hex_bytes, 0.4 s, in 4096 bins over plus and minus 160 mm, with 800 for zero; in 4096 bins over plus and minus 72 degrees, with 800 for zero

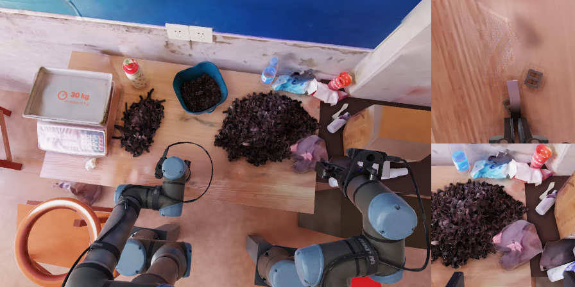R 350 829 118, 7 87 48, 99 0 -13, 87. L -131 1239 116, 0 100 0, 30 0 95, 8. Camera 1254, 0 98 21, 100 0 0

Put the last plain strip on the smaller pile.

8008008008008008000068017FF683800800800FFF
